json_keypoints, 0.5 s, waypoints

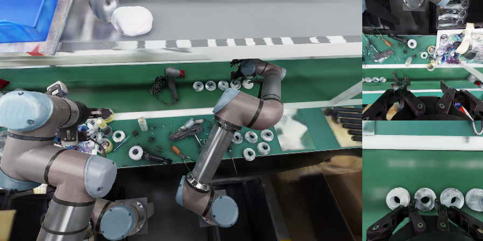R 769 -511 35, 0 0 -100, 0 100 0, 55. L 375 271 407, 44 3 -90, 0 100 3, 87. Camera 73 -3 968, 41 -8 -91, -9 -99 5
{"right": {"points": [768.8, -511.5, 155.2, 768.8, -548.5, 35.0, 768.9, -473.7, 35.3]}, "left": {"points": [322.6, 267.7, 515.2, 375.5, 324.1, 409.1, 375.2, 217.2, 405.9]}}

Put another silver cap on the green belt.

{"right": {"points": [750.5, -515.5, 178.6, 750.4, -552.4, 58.5, 750.5, -478.0, 58.7]}, "left": {"points": [322.6, 267.7, 515.3, 375.5, 324.5, 409.1, 375.2, 216.9, 406.0]}}
